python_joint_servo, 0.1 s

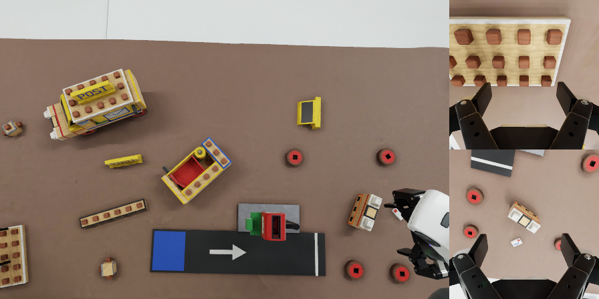R joints -19 -34 21 -133 12 101 -103, 386 -342 291, 1 0 -100, 98 20 1, 87. L joints 6 -17 28 -157 -9 135 -58, 312 584 44, 5 -26 -96, 99 17 0, 84. Camera 450 10 878, 15 -2 -99, 0 -100 2
right.servo_j([-0.324, -0.597, 0.369, -2.315, 0.217, 1.767, -1.797])
right.gripper.move(0.087)
left.servo_j([0.101, -0.302, 0.492, -2.737, -0.154, 2.354, -1.005])
left.gripper.move(0.084)

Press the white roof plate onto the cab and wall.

right.gripper.move(0.088)
left.servo_j([0.088, -0.273, 0.492, -2.753, -0.172, 2.398, -0.993])
